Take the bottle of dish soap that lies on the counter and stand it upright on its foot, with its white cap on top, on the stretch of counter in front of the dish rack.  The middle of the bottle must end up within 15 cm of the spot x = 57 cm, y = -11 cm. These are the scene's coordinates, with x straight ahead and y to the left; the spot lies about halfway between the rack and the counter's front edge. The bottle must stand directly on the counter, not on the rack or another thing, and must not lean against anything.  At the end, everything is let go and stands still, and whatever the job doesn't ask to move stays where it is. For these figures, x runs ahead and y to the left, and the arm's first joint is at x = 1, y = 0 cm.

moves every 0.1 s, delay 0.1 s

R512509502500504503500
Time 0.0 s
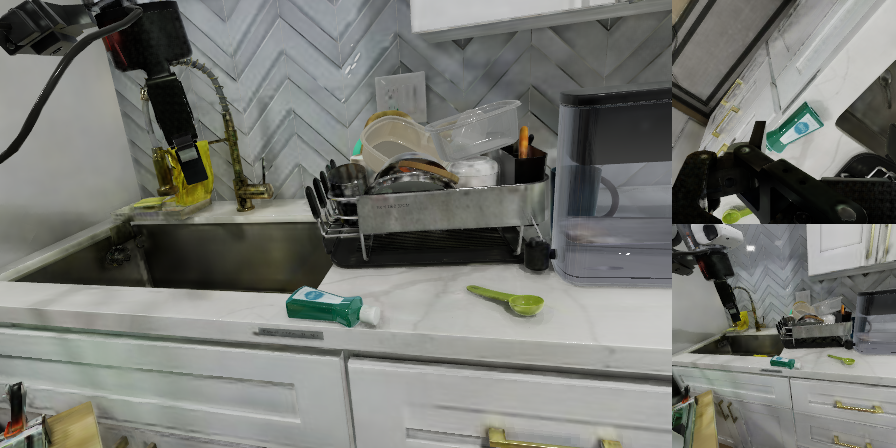C519 R463520363510599511465493593087e352458299

R524517504500508507500
R524516505500507506500
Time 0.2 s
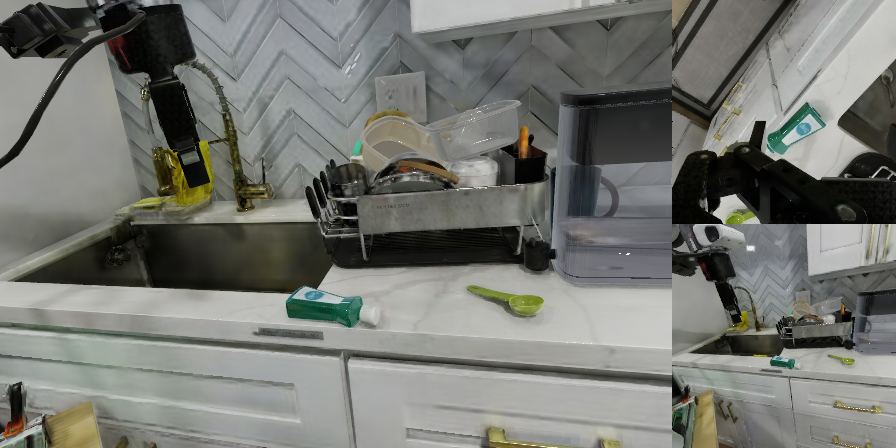C519 R467524363506599511471491595087e356454302

R523513506500507506500
R520513505500509507500
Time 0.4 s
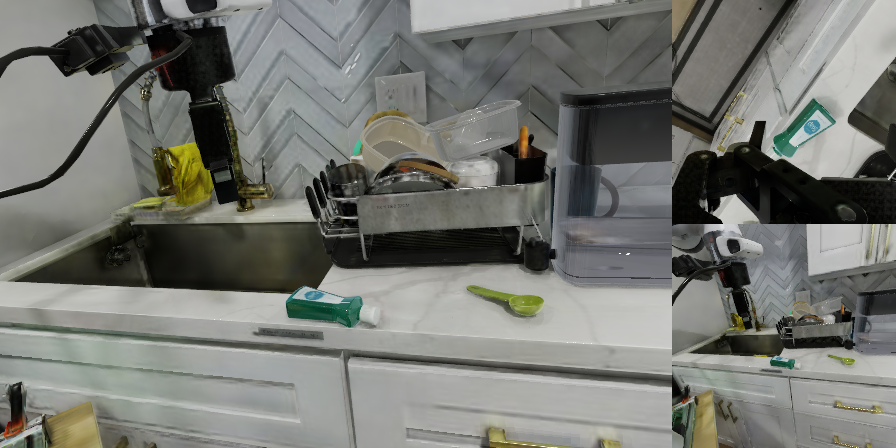C519 R472526364503599511476490597087e363450306

R526520504499510509500
R530522506499511510500
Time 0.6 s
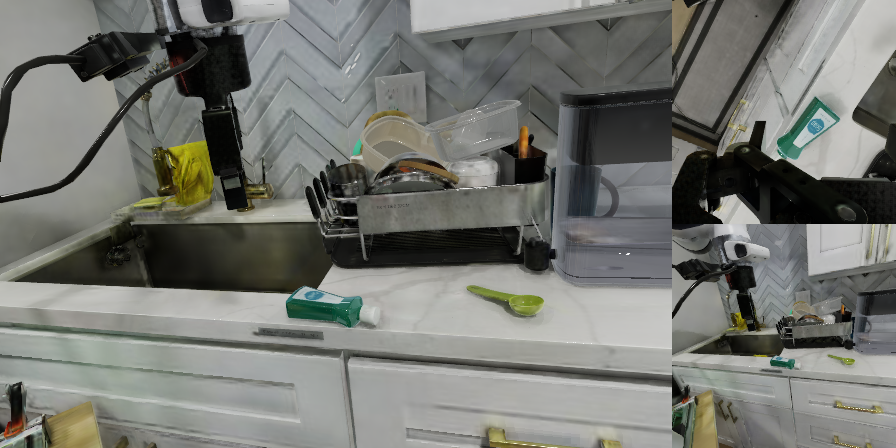C519 R477531365496599510484490598087e370447310

R527520507500512510500
R520514504500509508500
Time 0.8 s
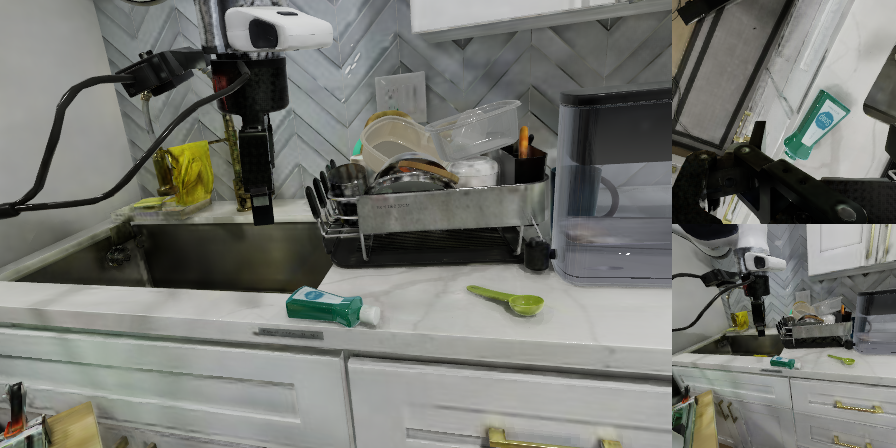C519 R482535366491599510494489599087e380444315

R521517504500510509500
R521519505500514510500
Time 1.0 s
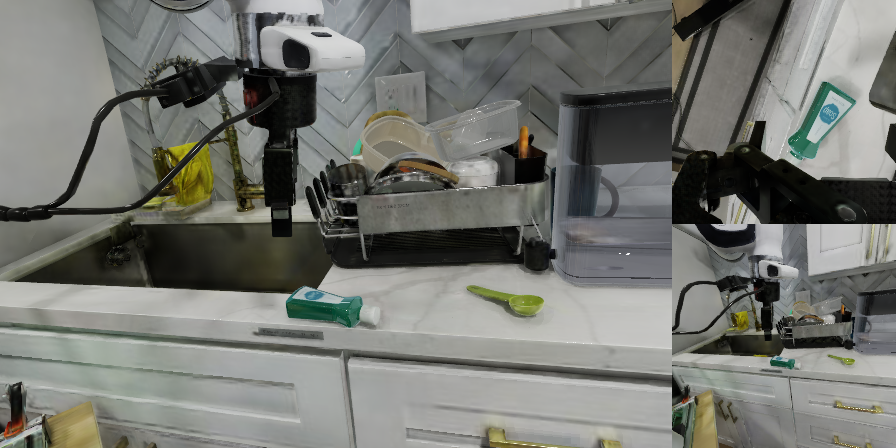C519 R486538367486598511501489599087e388443318

R516515503500509508500
R516515503500509508500
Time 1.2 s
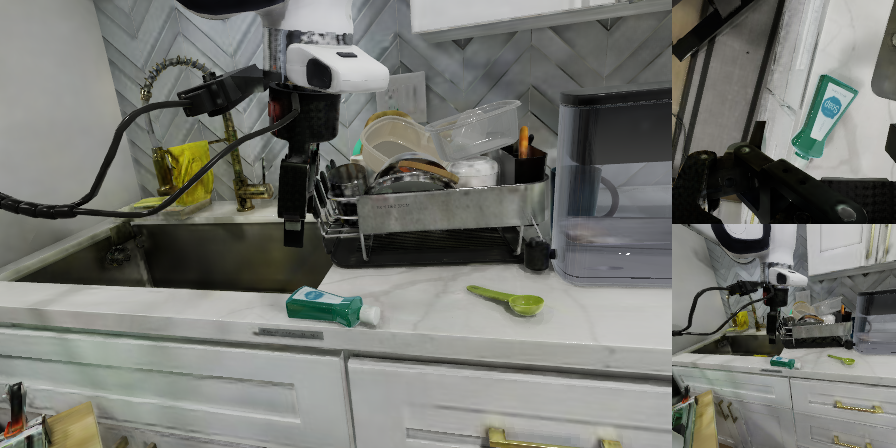C519 R491544367480597512510490599087e395442321

R513513504500513510500
R512512502500509508500
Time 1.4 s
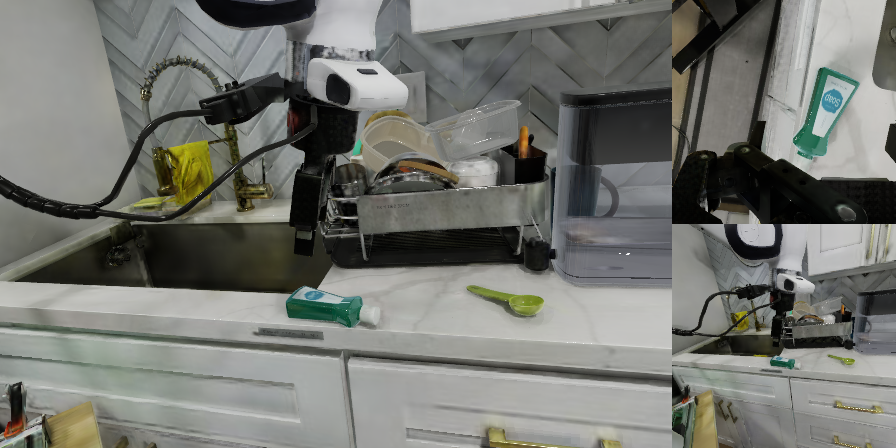C519 R492545368475596515520490597087e401443324

R512514502500507508500
R506509504500510508500
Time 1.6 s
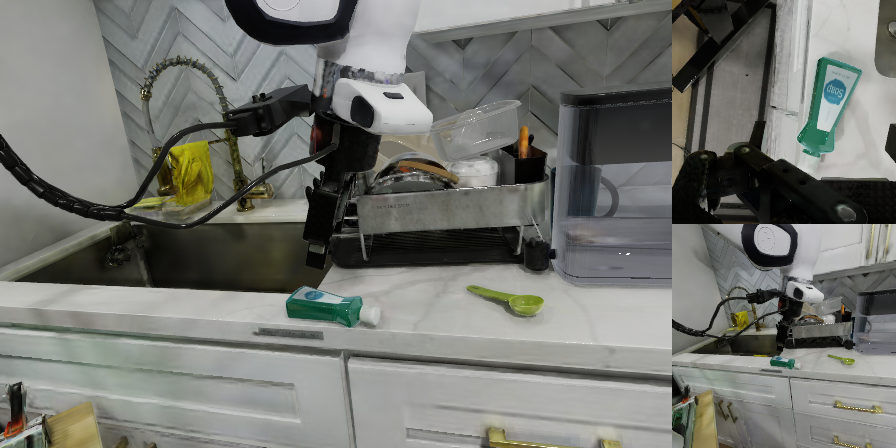C519 R495549369471594515525492596087e407444326

R507511501500510508500
R508512501500508507500
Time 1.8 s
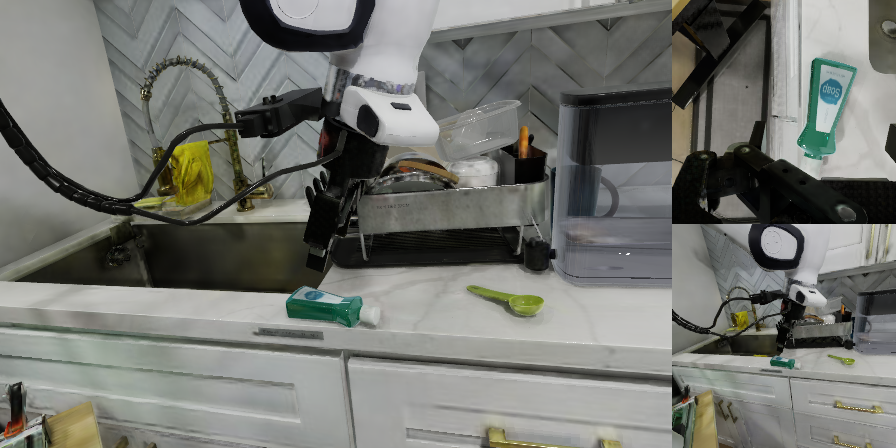C519 R497551369466592518533494594087e411444328

R504508502500507506500
R503505501500507506500
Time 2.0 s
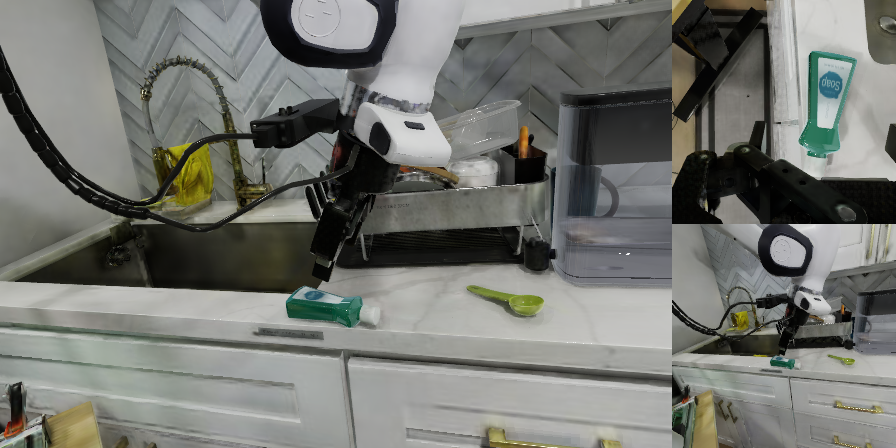C519 R497553369463591520538495592087e414445329

R503506501500506505500
R502505501500505504500
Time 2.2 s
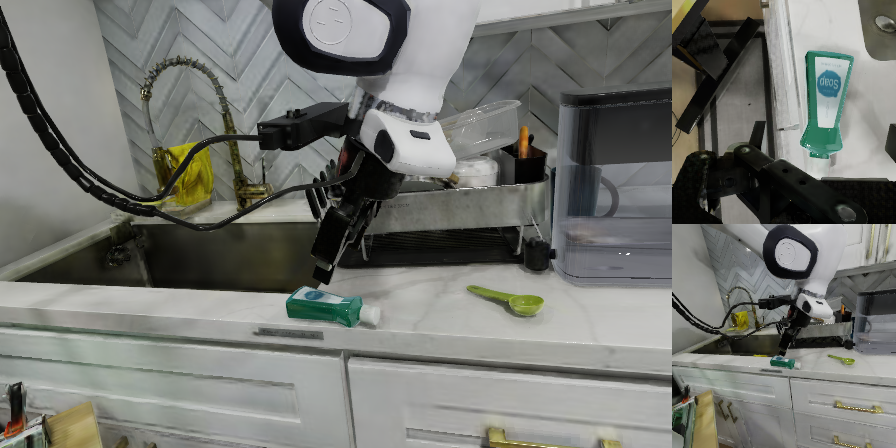C519 R498555369461590521543497590087e417446330

R502505501500505505500
R501506500500506506500
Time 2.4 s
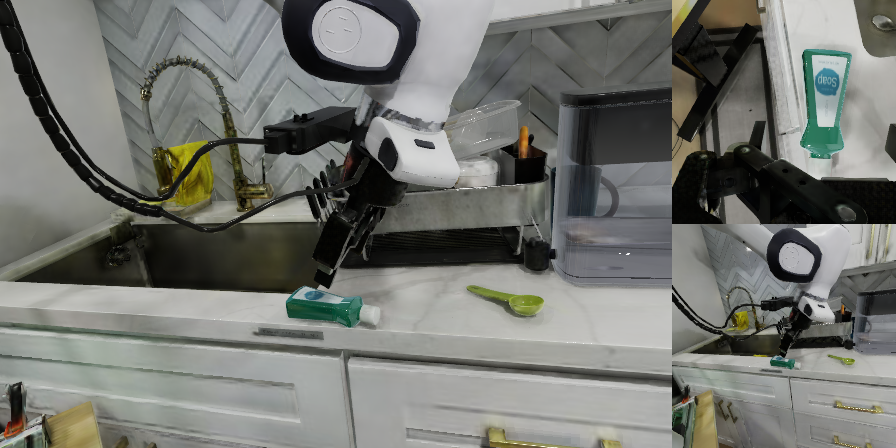C519 R498556369459588523546499589087e419447330

R502505500500505504500
R501502500
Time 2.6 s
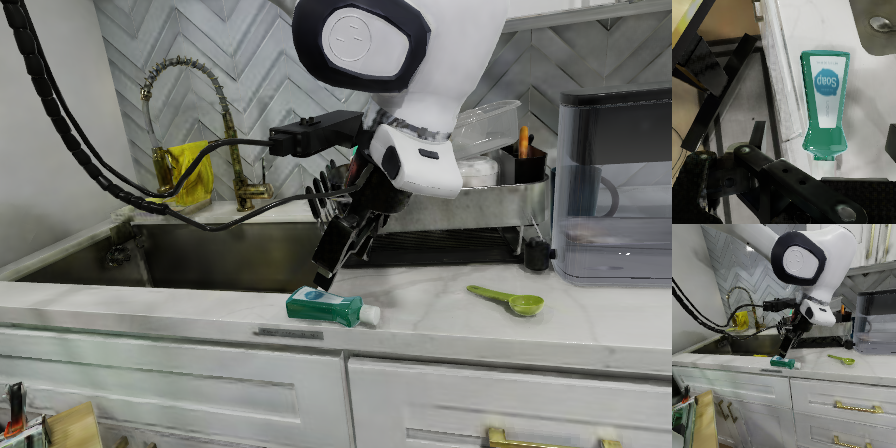C519 R498558369457587524549500587087e420447331

hold
hold
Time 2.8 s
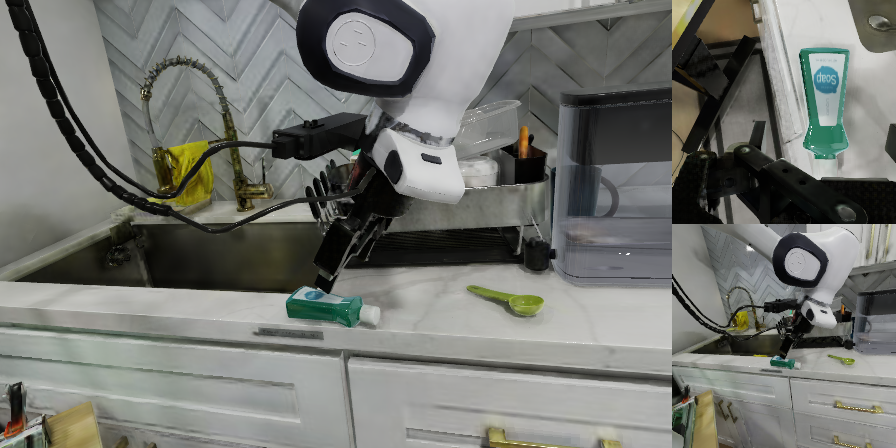C519 R498557369457587524550500587087e421448331

hold
hold
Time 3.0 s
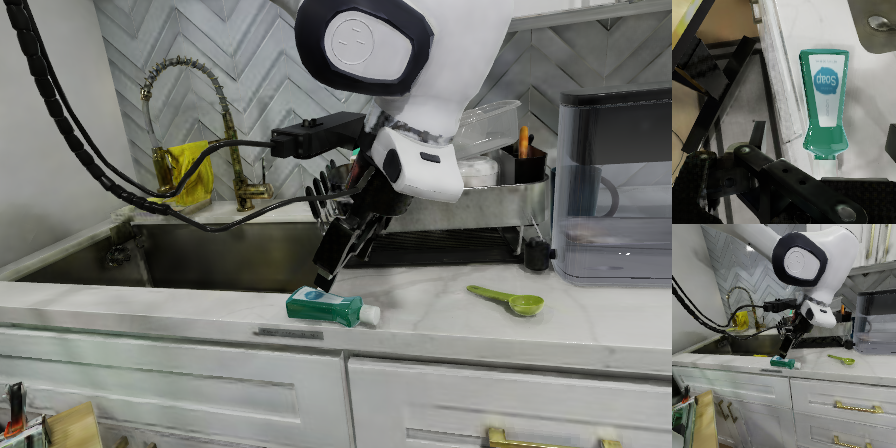C519 R498557369457587524550500587087e420447331

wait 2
R502508504
R504516507
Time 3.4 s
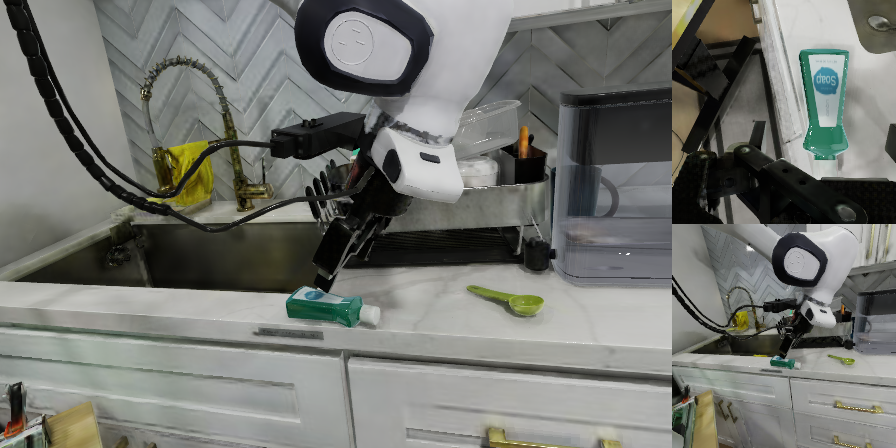C519 R498557370457587525550500587087e421448331

R500524509500499501500
R496523508
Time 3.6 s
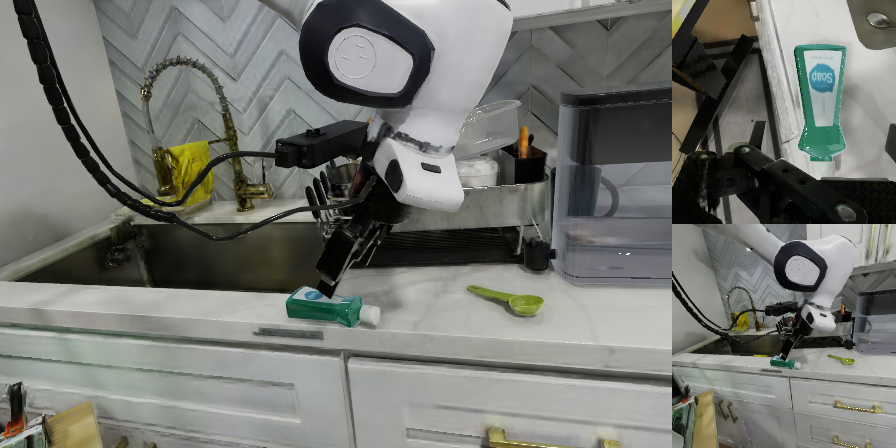C519 R499563372456587524549501587087e423449332

R496513504
R496509503
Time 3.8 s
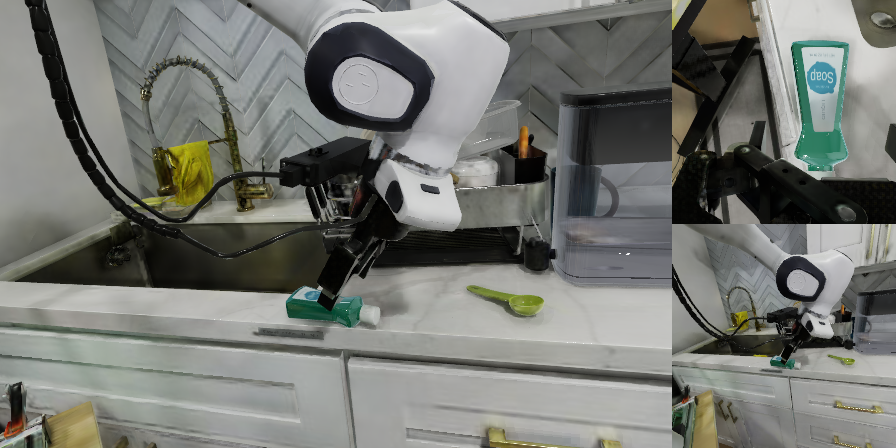C519 R498566373456587524549501587087e425449333

R496509502
R495511503
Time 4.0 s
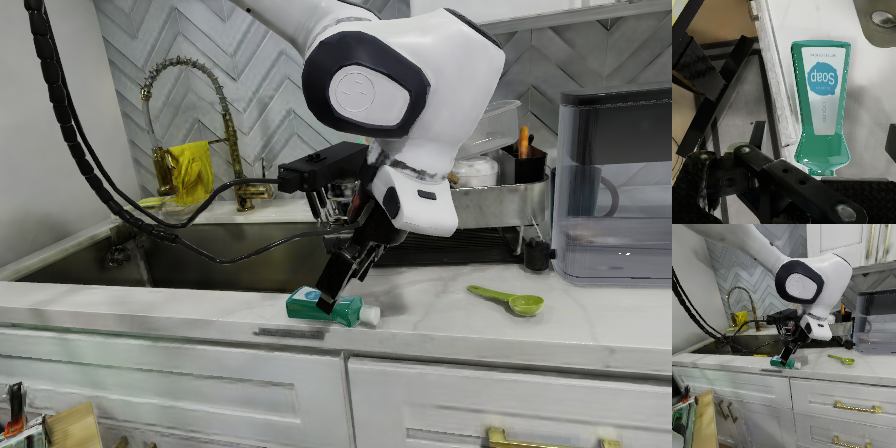C519 R497567373456587524549501587087e425449333

R496510502
R497507502
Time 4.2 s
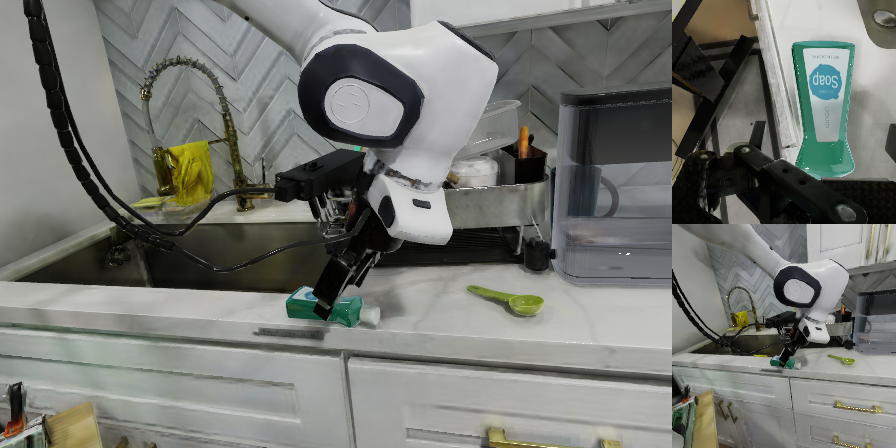C519 R496570374456587524549501587087e425450334

R499504501
R499504501
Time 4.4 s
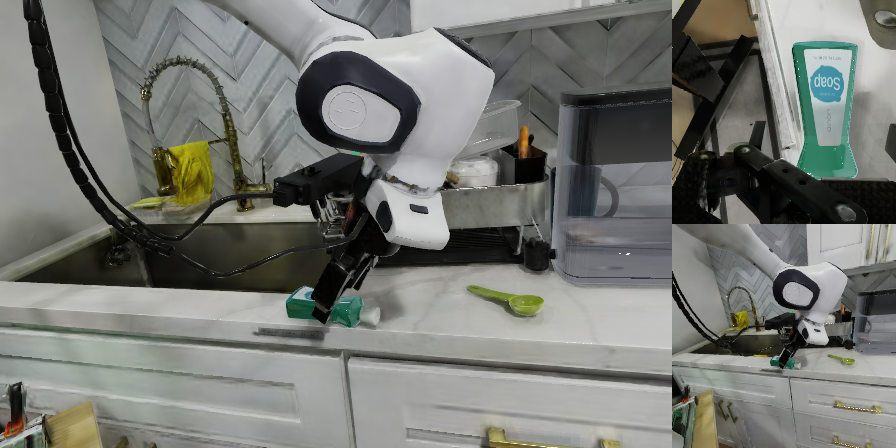C519 R495570374456587524549501587087e425450334

R498506501
R497507502
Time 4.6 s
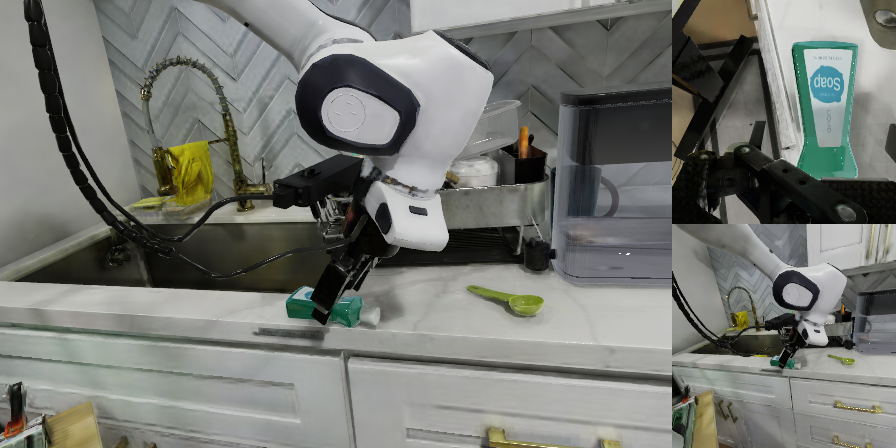C519 R495571374456587524549501587087e425450334

R498506502
R499502501500499499460
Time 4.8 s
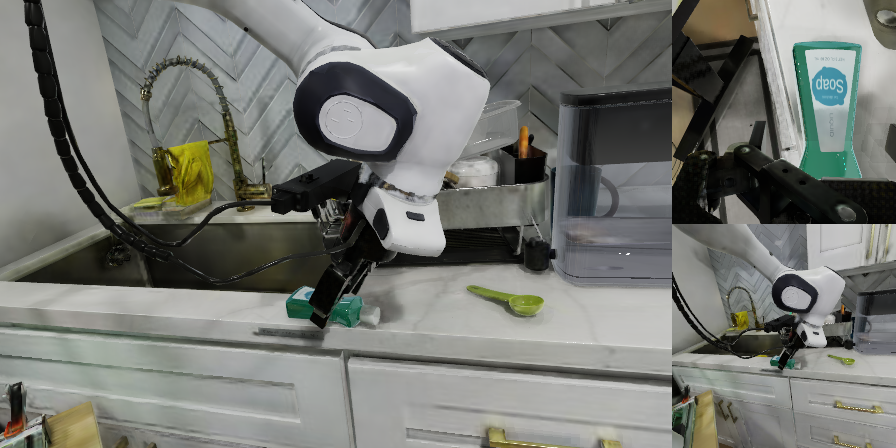C519 R494572375456587524549501587087e425450334

R500500500500499500460
R500500499500500500460
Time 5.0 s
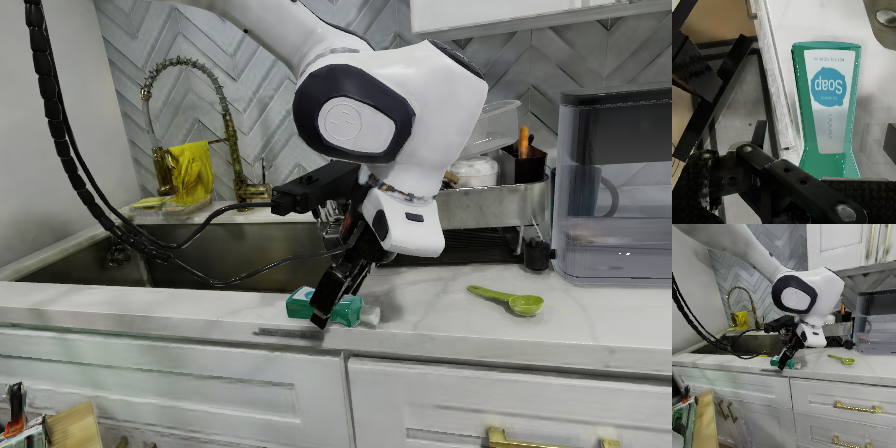C519 R495573375457587524549500587076e425450334

R500500499500500500460
R500500499500500500460
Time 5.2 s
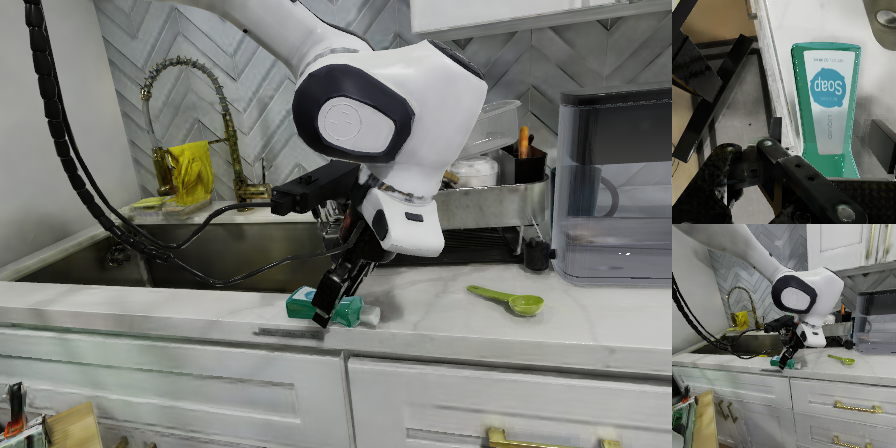C519 R495573375456587524549500587057e425450334

R500500499500500500460
R500500499500500500460
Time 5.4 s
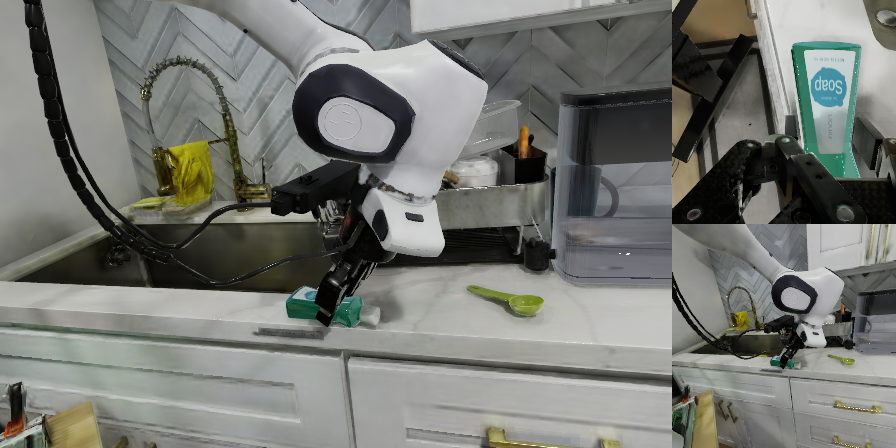C519 R495573375456587524549500587038e425450334

R500500499500500500463
R499500499500500500463
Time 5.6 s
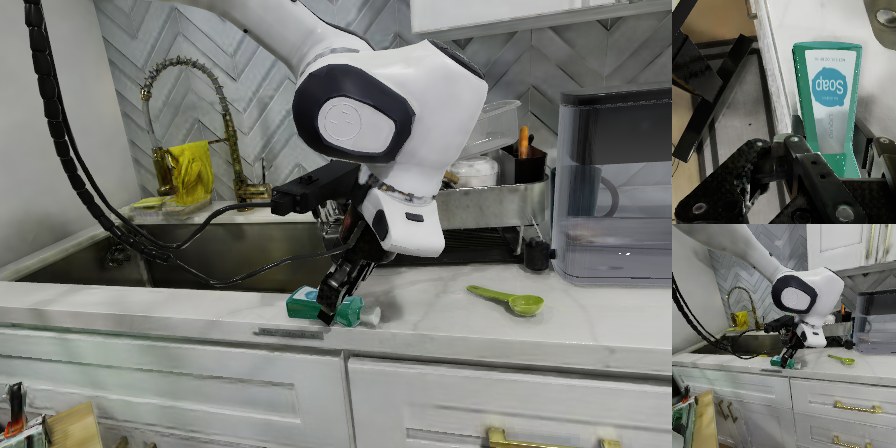C519 R495573375457587524549500587037e425450334

R499500500500500500463
hold
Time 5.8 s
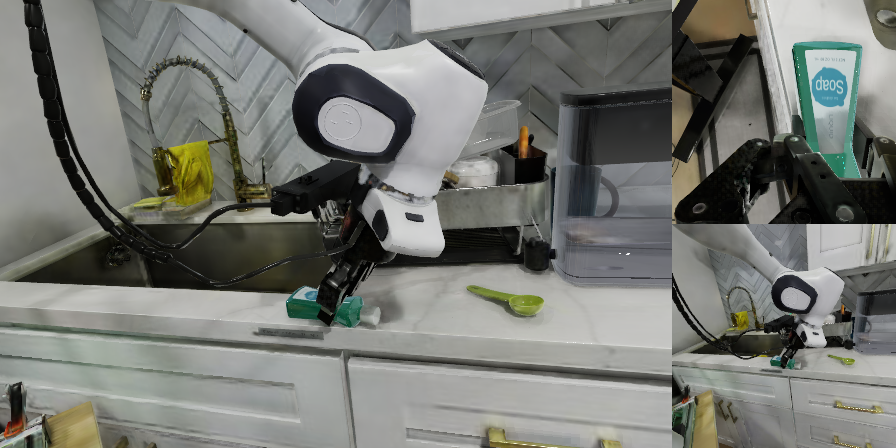C519 R494573375456587524549500587037e425450334

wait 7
R501492500499499498490
R501484499498498496490
R501475500494497490490
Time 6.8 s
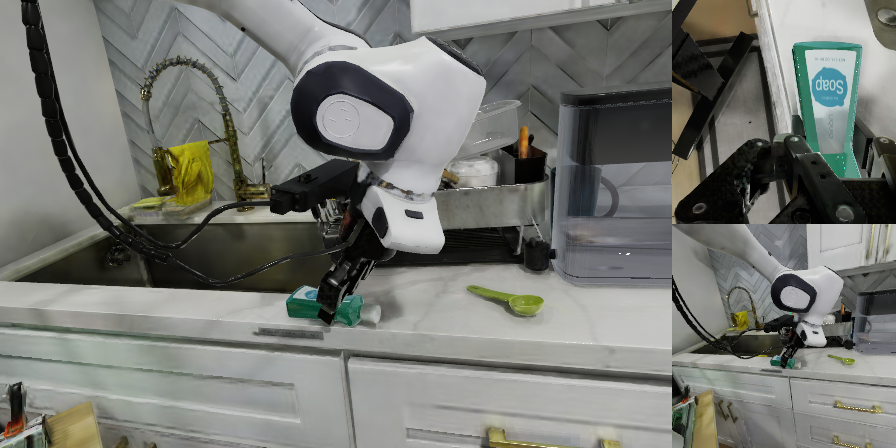C519 R495570375459588522547500588037e422449333

R501474500492496486490
R504478501492496483490
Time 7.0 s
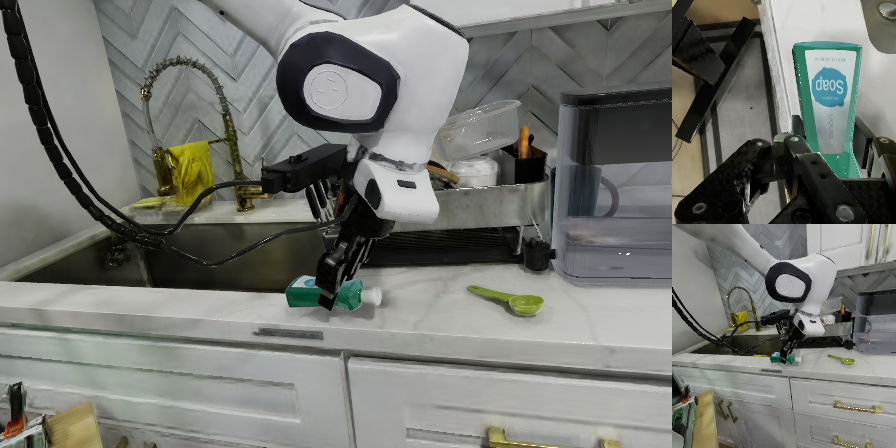C519 R496564375468593516545500590037e416446331

R506483500492496484490
R511489498492496484490
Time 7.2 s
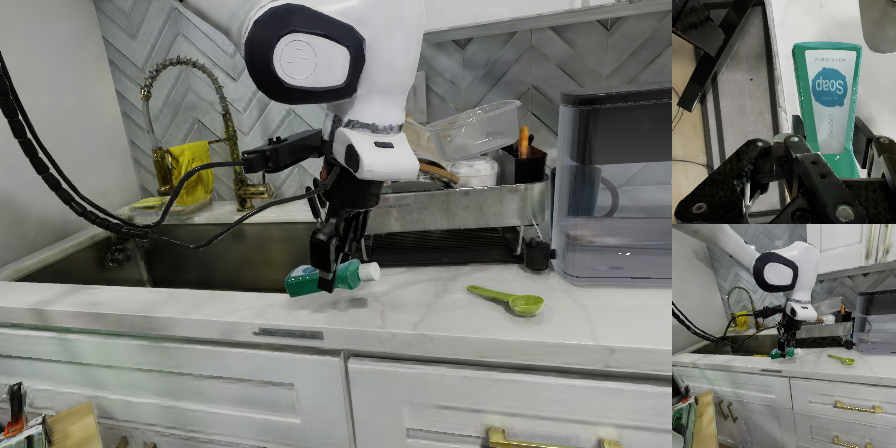C519 R497560375479597510542500591037e410444329

R512492502493496484490
R514493502494496483490
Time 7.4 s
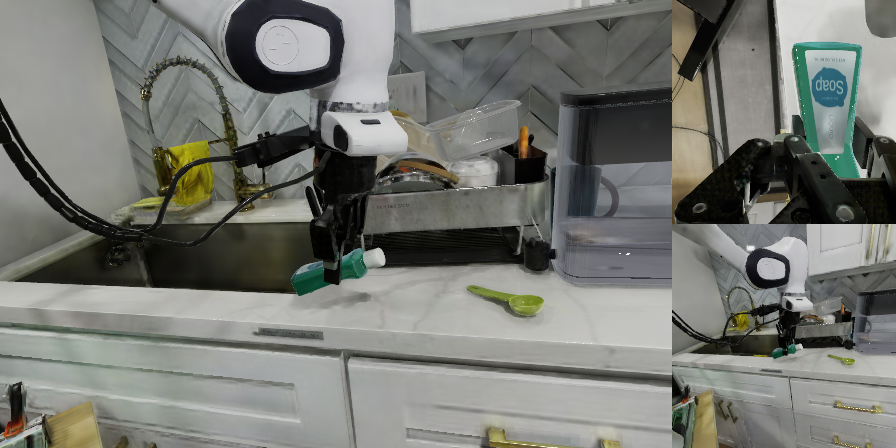C519 R500558375490599504539500592037e406444328

R515494500493495483490
R515494501493495483490
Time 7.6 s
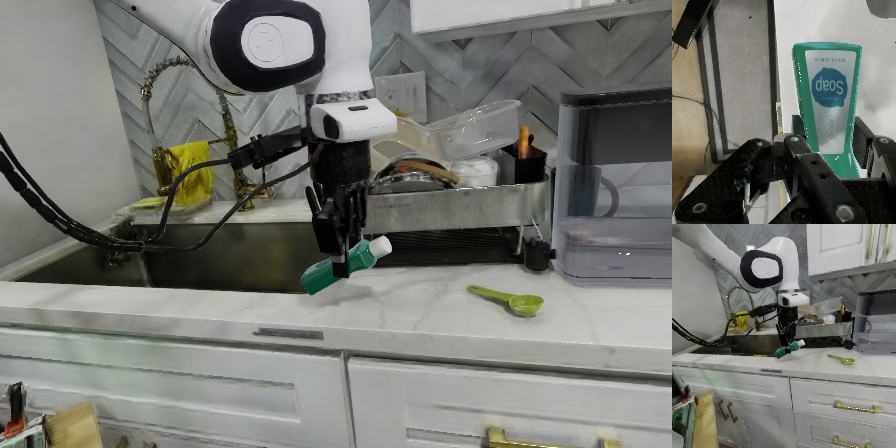C519 R503556376503600499535500594037e403443327

R516494502494496484490
R518495501495496483490
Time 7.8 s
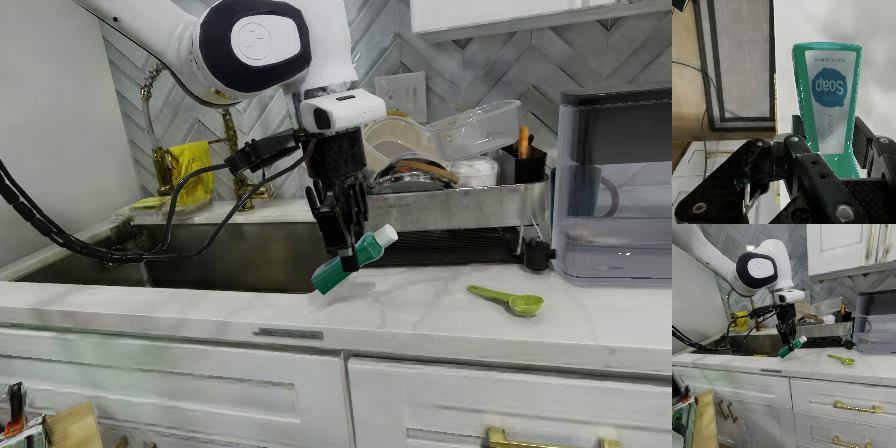C519 R506555377515599495531500595037e401443327

R519494501495496483490
R518496501495496482490
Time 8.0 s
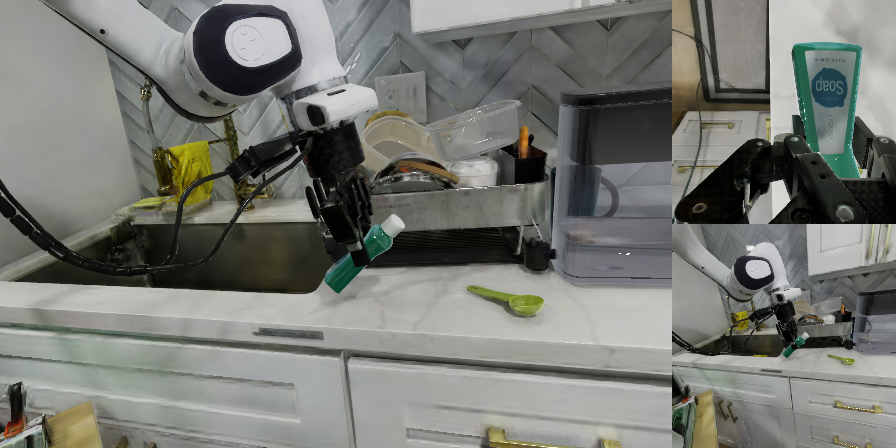C519 R510554377527596492528500596037e400443327

R518496501495496483490
R517498501495496482490
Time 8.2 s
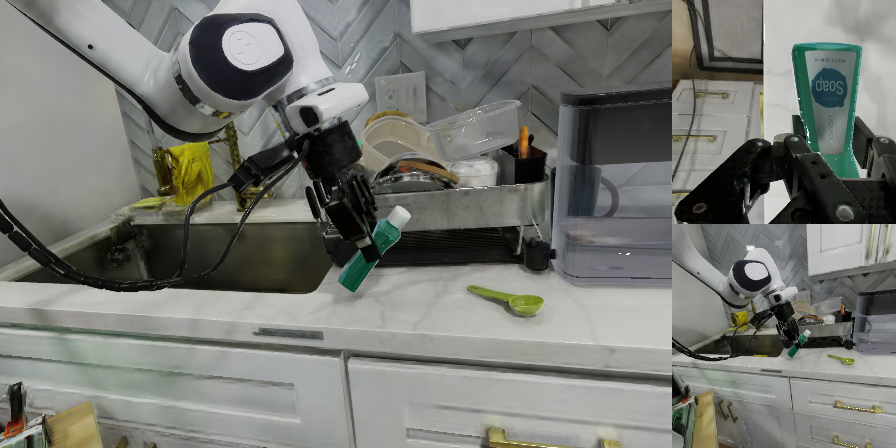C519 R514553378539591490524500597037e399443327

R517498501496496482490
R516501502497496482490
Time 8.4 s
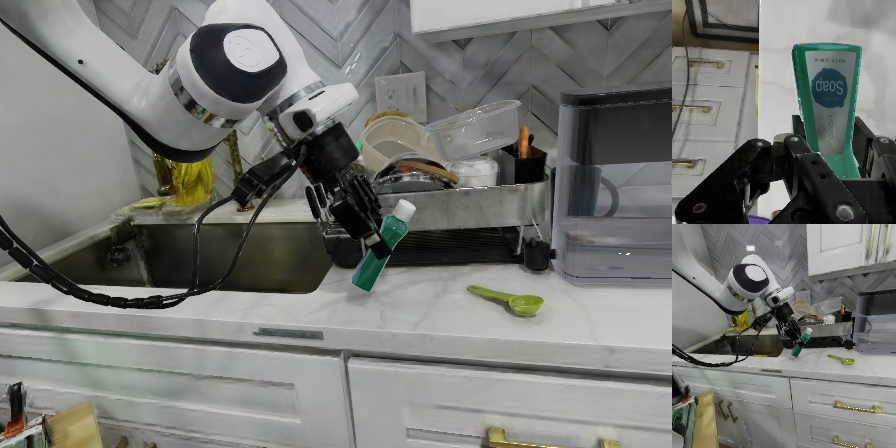C519 R517552378551585489521500598037e399443328

R516503500497496482490
R515505501497496482490
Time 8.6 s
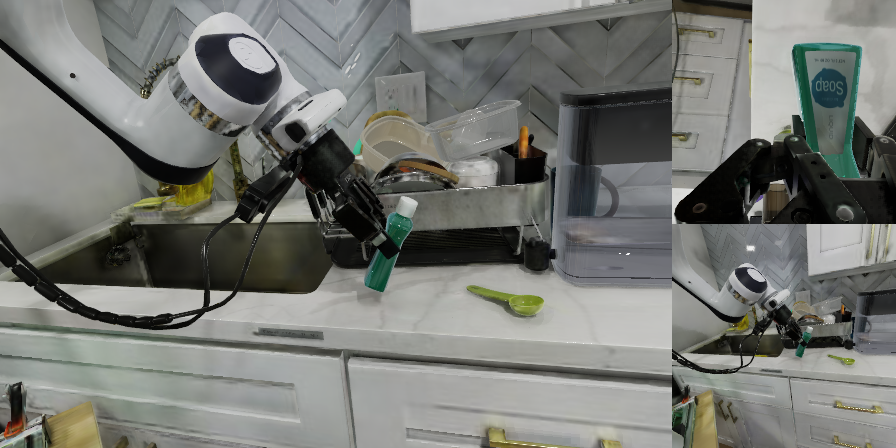C519 R520553378562578489518500598037e400443329

R512505502498496483490
R509502501499498488490
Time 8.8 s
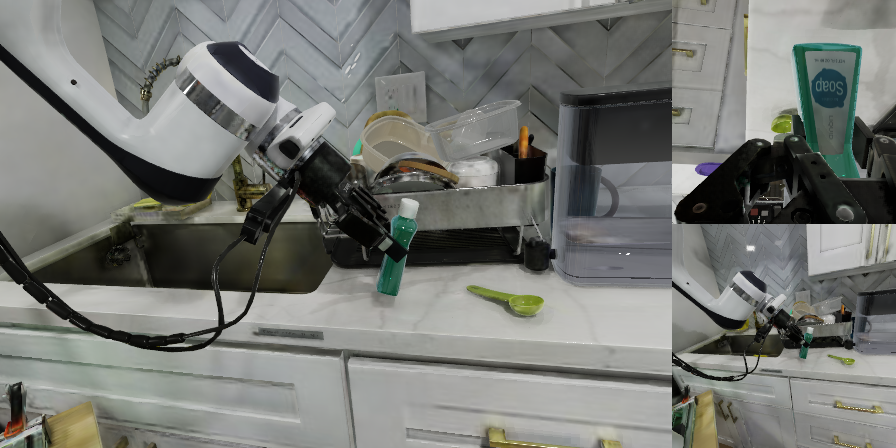C519 R522554379571570490514500599037e402443330

R508502499499498489490
R507502500498497487490
